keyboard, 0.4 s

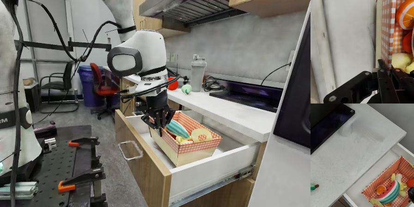R 36 261 515, 17 98 8, 89 -19 41, 6. Camera 396, 2 28 96, 100 -6 0

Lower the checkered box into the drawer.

> f11 x3
